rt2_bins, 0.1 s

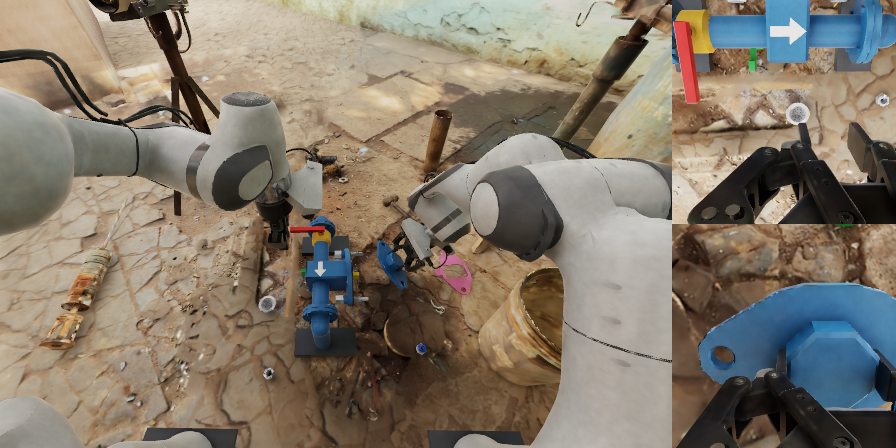R 558 -217 114, -9 55 -83, 94 33 12, 63. L 434 121 412, 0 0 -100, -100 -3 0, 35. Camera 60 -12 919, 64 1 -76, 1 -100 -1

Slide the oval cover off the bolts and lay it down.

0 132 124 125 115 124 132 186 128 128 128 128 128 128 151
